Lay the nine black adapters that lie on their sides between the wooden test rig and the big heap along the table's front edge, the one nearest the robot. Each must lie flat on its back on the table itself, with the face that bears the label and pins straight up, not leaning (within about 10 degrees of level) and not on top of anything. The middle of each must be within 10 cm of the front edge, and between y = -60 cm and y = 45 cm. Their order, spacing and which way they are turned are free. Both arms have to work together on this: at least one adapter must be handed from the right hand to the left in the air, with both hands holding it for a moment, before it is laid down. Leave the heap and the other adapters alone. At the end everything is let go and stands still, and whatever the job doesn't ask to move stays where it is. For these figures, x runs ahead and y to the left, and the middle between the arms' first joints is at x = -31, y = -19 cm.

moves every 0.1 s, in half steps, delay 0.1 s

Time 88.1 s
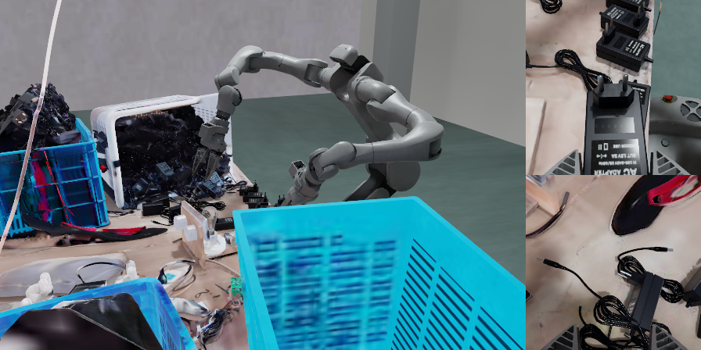C520 R438672702466591479418482555053e487576794 L526688655473574562589494546051e629597610

R461534514492536487500 L518558496492506504490
R464530513492534487500 L508558494495502502490
R476524508495522490500e497528490 L503540492
R480522508496518492500e499526491 L497528490
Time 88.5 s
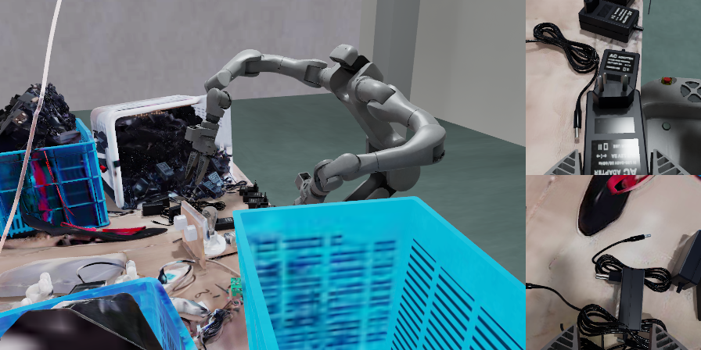C520 R430676704468593480432492573053e486580792 L531700656474576560591497542051e631600611

R487524506494518492500 L494528492497502503490
R483518505496518494500 L494526492
R486514504496514494500 L494520494e499520502
R491512501498510495500 L494514494e503522503
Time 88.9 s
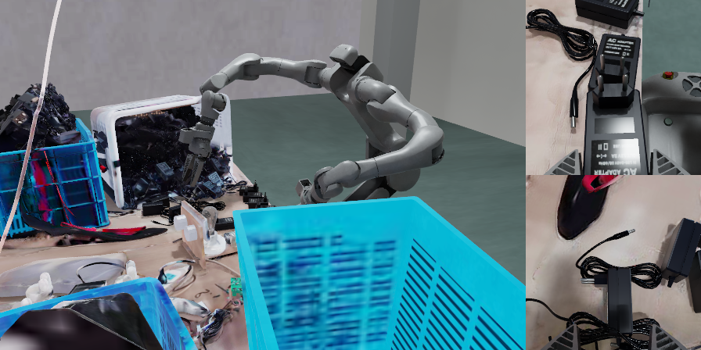C520 R426679705470594482441497581053e486583791 L531706655474576559591498542051e630602611

R496510501498508495500 L493508495
R496508499497506497500 L498510495
R496508501497506497500 L498512495
R496508499497506497500 L498512495
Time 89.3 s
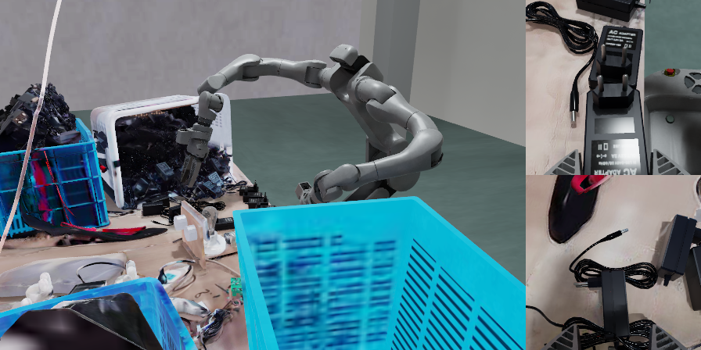C520 R425680706471594482445499584053e486584790 L531708655474576559591498542051e629604611

R496508499497506497500 L494510494
R499506497499504497500 L496508494
R501506498 L496504494
R503504499 L498504493
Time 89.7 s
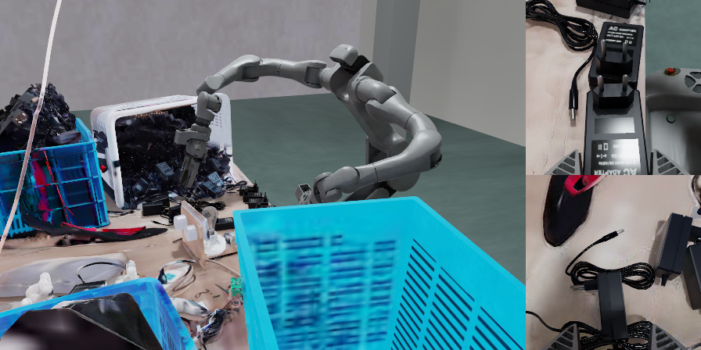C520 R423680706471594482448500585053e486585789 L530710655474576560591499541051e629605611

R503504499 L500504494
R503504499 L500504494
R503504499 L498504493
R503506499 L500504494
R504506499 L500504494
R505504498 L498504493
R503504499 L500504494
R503504499 L500504494
R503504499 L498504493
R503504499 L500504494
R503504499 L500504494
R494530494498506499495 L500504494
R483558488499510497495 L500506494
R484558490501508498500 L500506494
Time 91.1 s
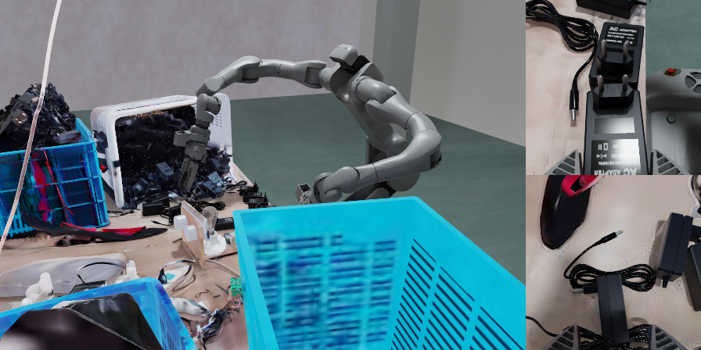C520 R422684705471594482450501587051e486587788 L530710655474576560591499541051e629605611

R484562492500506500500 L500506494498500499515
R480570491500508500500 L500506494498500499515
R483568494501508498500 L500506494498498499514
R489562494 L500472489499498502507
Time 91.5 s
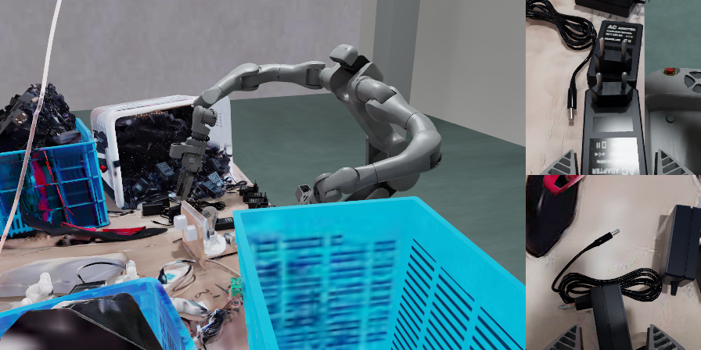C520 R418695702471594483455502589049e486594781 L530710655474576560591499541059e629605611

R489560496 L503442486499500502505
R494542500e508534482 L512460502
R499526502e505526491 L513460507
R503522503 L505438504
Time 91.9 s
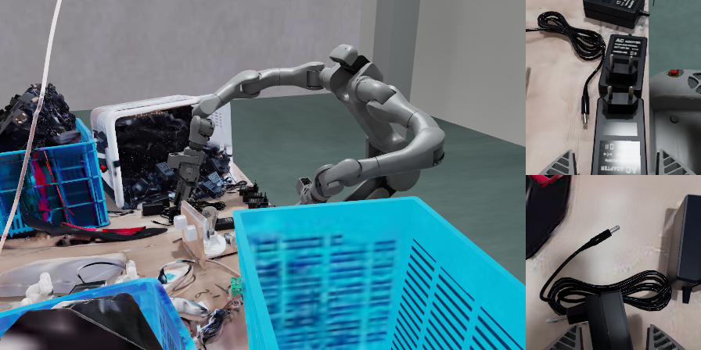C520 R416704701471594483456503590049e487600776 L530700652472576558591501542060e632602612

R499516504 L504444506502502501500
R500508500500500500460 L495458515499504510511
R502504501502500501460 L479460522498506518511
R502502501502500501465 L467474527495510526508e511498504
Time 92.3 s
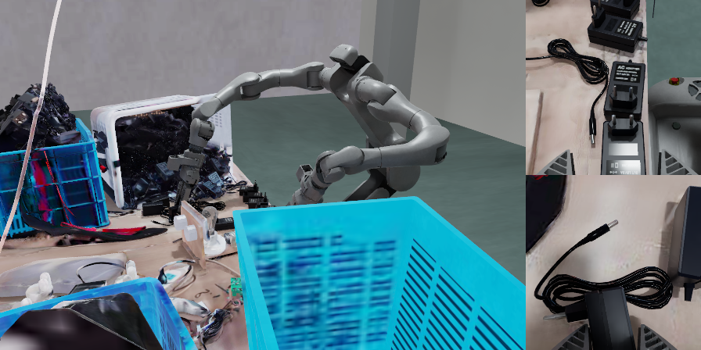C520 R415706701470594484457502590035e488601775 L528690655469575559592507539066e636601613

R500502500500500500465 L455482527493512533505e506500502
R492474497500500500465 L463490527492514529505
R486446493 L467492527493512525505
R479432488 L469490521494508523505
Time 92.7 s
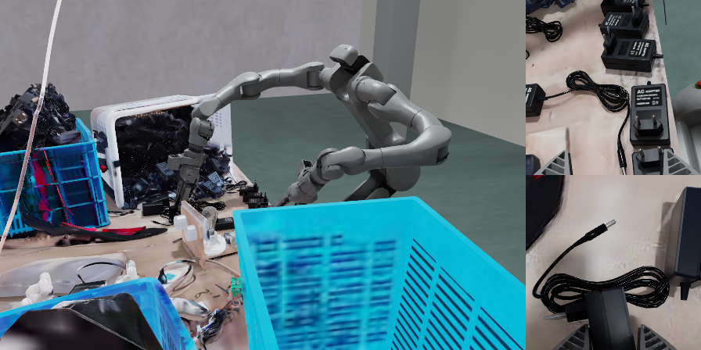C520 R415702701471594485457501590035e487600775 L519687659459570558591528531067e637602613

R493430491498494499490 L464486523495510528500
R510426491497488497490 L459486526493512532500
R509446493497492497490 L469486517495508521500
R532466494495486496490 L470488513495508520500
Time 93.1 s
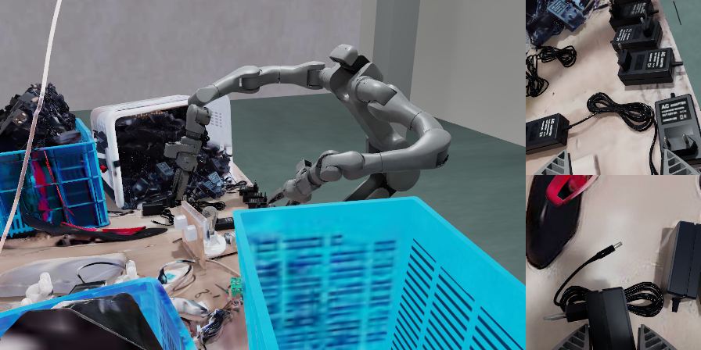C520 R415689700473595482452503588035e486594776 L512685664451564558586544524067e637606614

R561478496492478493490e495494556 L462488518493510527500e494528504
R548482502494482494490e499500546 L468488512494508523500e498526506
R552494510496484492490 L466484513496506524500
R566492504496478492490 L461486516493508525500
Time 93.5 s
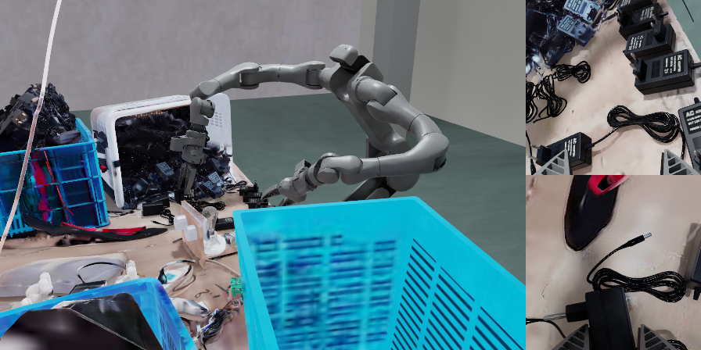C520 R424686699479595476443508581035e486592782 L507684668445559559580557518067e636609614

R556488503496480494490 L468486514495508521500
R552484501494480494490 L466484512494508523500
R563482501494476494490 L462486517493508527500
R556484503496480494490 L466486513494508523500
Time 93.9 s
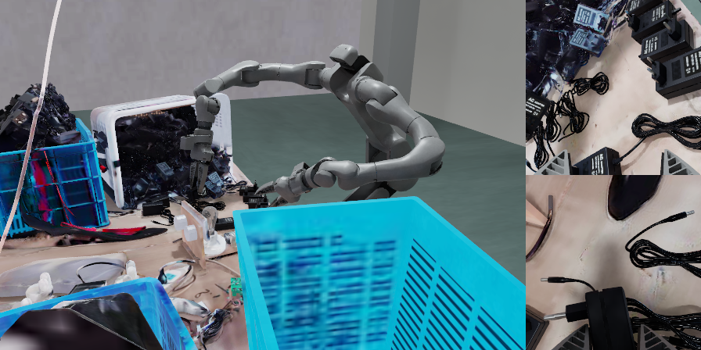C520 R439684699490594469430515569035e486591790 L499682672439551560569572510067e633614615

R556486503494480494490 L466484513496508524500
R563484501494478494490 L461484516495508528500
R556486503496482494490 L465486515494508523500
R557486501494480494490 L463484515494508523500
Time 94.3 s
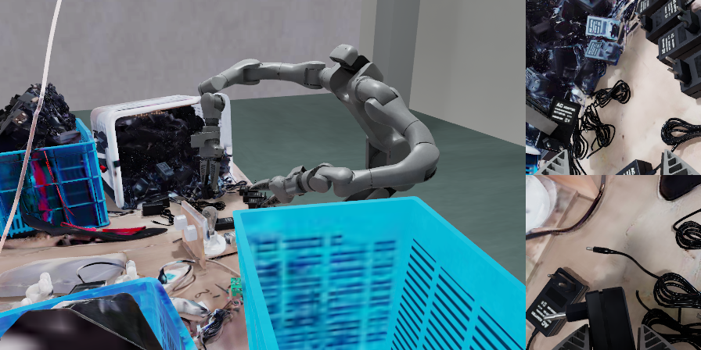C520 R451681699499594465422521558035e487590795 L493680676435543563557582503067e629620615

R563484501494476492490 L461482516493508525500
R556488503496480492490 L466482513497508522500
R546490501496484494490 L471484511497506520500
R540490501495486496490e503482516 L473488510496506518500
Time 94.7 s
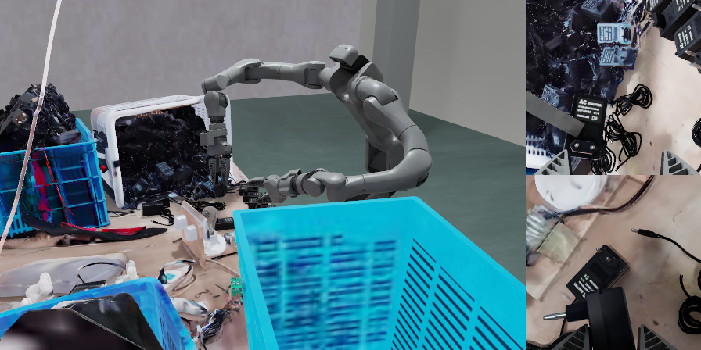C520 R462678699508592462415527546035e487589798 L487677680432535565544590498067e625625616

R537492502497488497490e502478513 L479492512497506516500
R522488499498490499490 L481492506497504514500
R518492498498492499490 L485494505499502510500
R514500503 L490496503
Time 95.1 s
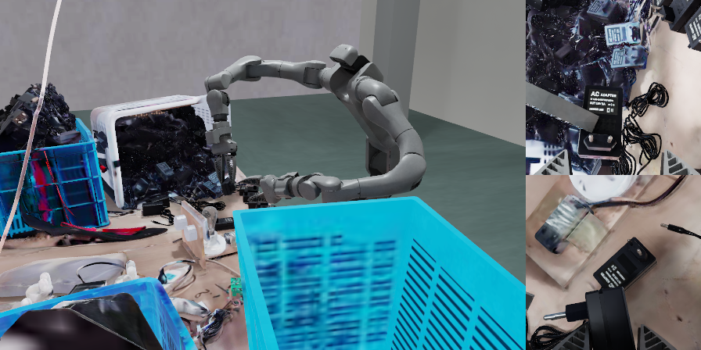C520 R468677699513591461413529539035e488587800 L483676682431530566536593495067e622629618

R511500504499496497490 L493498502499502504500
R509498503e501480504 L495498502498502506500
R512500502501496498490e501478504 L493498502
R510490495 L495498502499502504500
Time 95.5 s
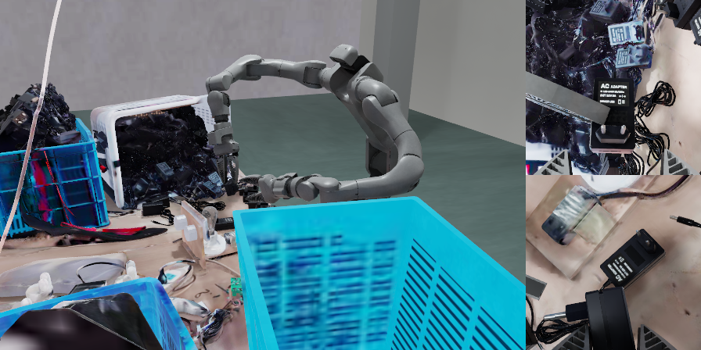C520 R470678700515591461412531537035e488586800 L482676682431528567533594494067e621630618

R512494496498496499490 L496500501499502504500
R512498502498494499490 L495498502499502504500
R506500502 L496500501
hold
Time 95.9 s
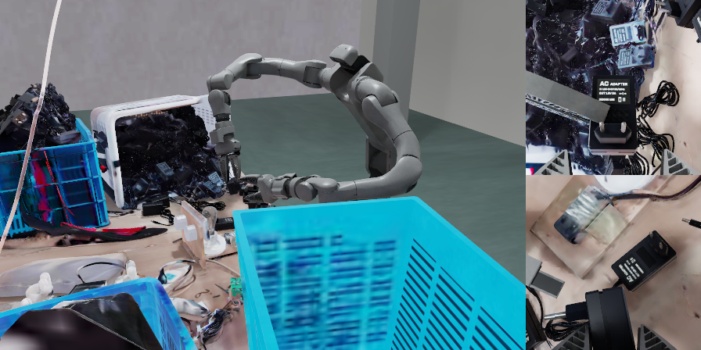C520 R473676699517590461411531534035e488584801 L481675683431527567530595493067e620631618

Re501486503
Re501486503
R501494496
R505496498
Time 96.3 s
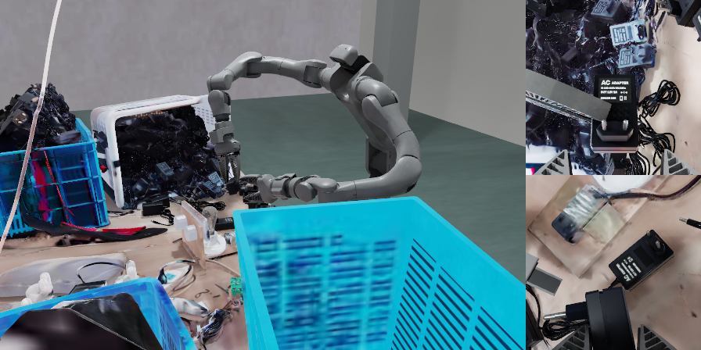C520 R472676699516590461411531534035e488583801 L481675683431527567530595493067e619631619

R504500499
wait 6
L481506523496494501500
L461512544493486502500
L470504536497488501500
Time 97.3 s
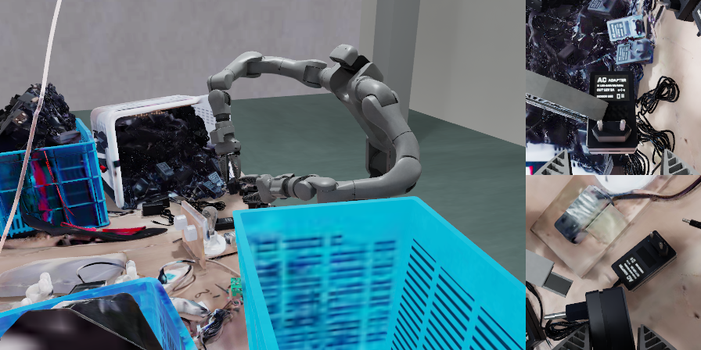C520 R472676699517590461411531534035e488582801 L478676685429528565530595491067e619633620

L473504529
L463514532498496499500
L467506522
Re500484500 L478498507
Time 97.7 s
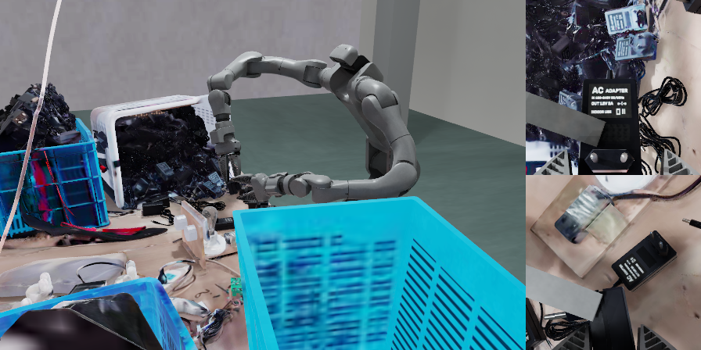C520 R472676699517590461411531534035e488582801 L471679693426529561530595492067e617639624

Re500484500 L489498500500500500460
R496492494 L494502498500500500460
R499496496 L498498499500500500460
L500498500500500500460
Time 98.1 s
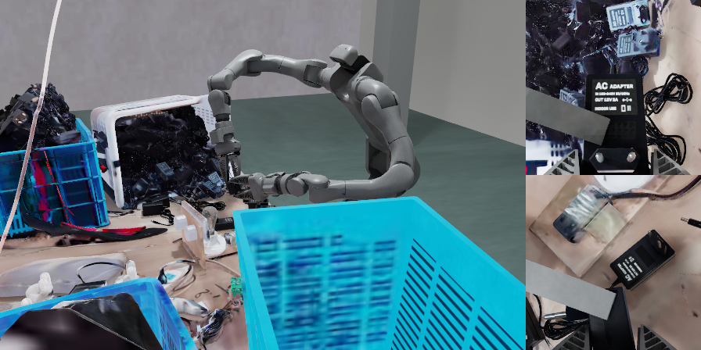C520 R472677700517590461411531534035e488580801 L470679693426529561530595491052e615640624

L500498500500500500460
L500498500500500500460
R503498499500500500514
R503498499500500500513
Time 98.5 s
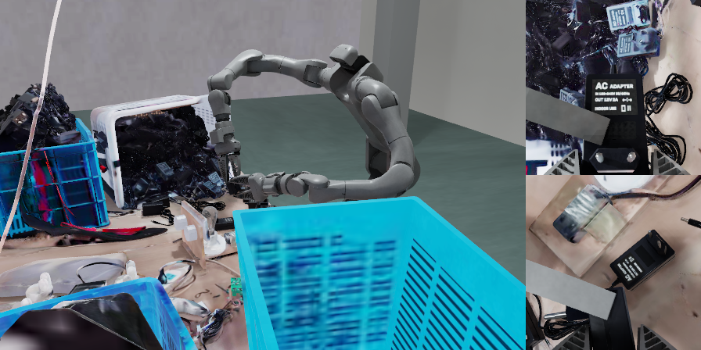C520 R472677700517590461411531534035e488580801 L470679693426529561530595491052e615640624

R501498496500500500512
R498500499
hold
R496500501
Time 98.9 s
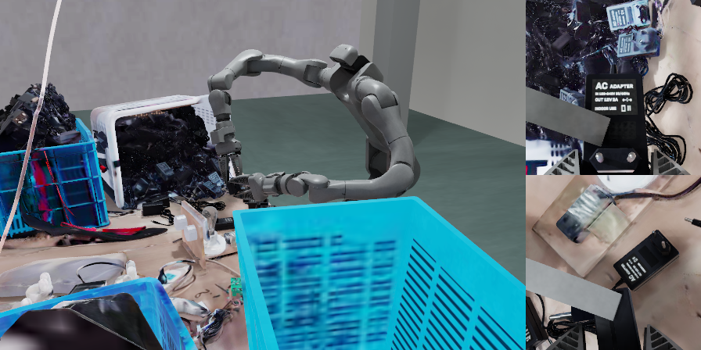C520 R473676699517590461411532534044e488579801 L470679693426529561530595491052e615640624

hold
R489474513
R483448526500502500500
R483452526
R466468524500510506540 L520504479504494489490
R454480528500518511540 L542508458505488479490
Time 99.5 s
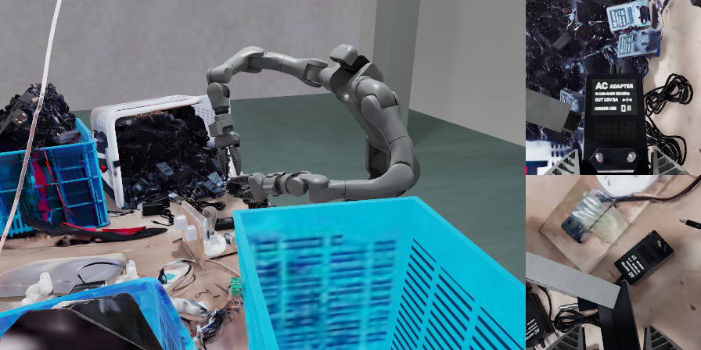C520 R470669703516590460412531536063e489577804 L471678691426530560533594493052e617639624

R466486524499514508529 L538512469504490482490
R468502518500514506512 L542516472505492480490
R462516517501518509506e510496520 L549512458507488475490
R465516515501516509500e508496520 L546514461505488479490
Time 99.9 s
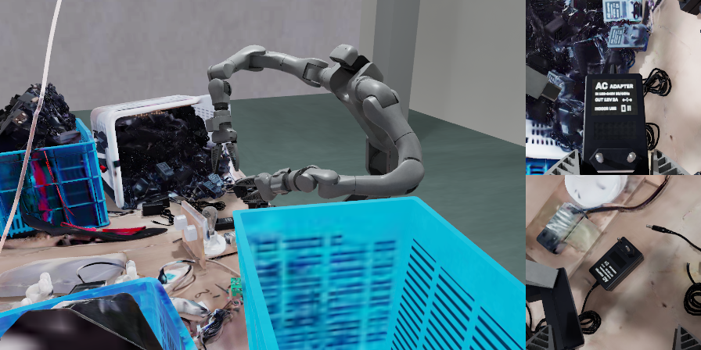C520 R464669707506591459416527546091e491576809 L479679682426539555546589499052e625634622

R462510512499516510500 L551518465505490479490
R459516515500518511500 L555516458507488475490
R467516516502516507500 L547516463506490477490
R469516517500516506500 L550518467506490477490
